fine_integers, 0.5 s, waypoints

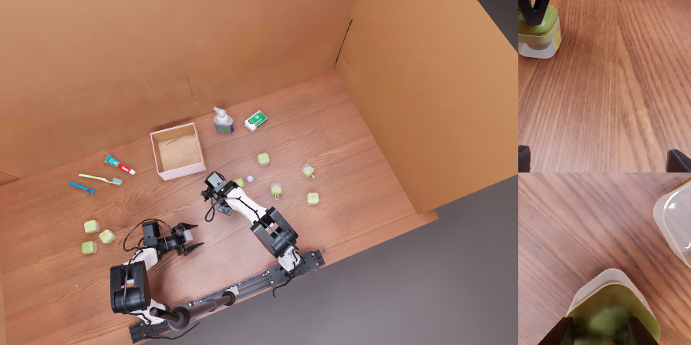R 326 -102 60, 10 10 -99, 71 -70 0, 27. L 252 48 52, -1 -91 -41, -100 0 1, 69. Camera 3 -113 1429, 28 -11 -95, -37 -93 0
32615,-10237,5980,-28363,-11897,-1992,2675,25205,4848,5167,15198,-15056,9640,6934

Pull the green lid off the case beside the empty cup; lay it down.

32644,-10540,5915,-28335,-11908,-1898,2667,25193,4839,5185,15196,-15055,9639,6964
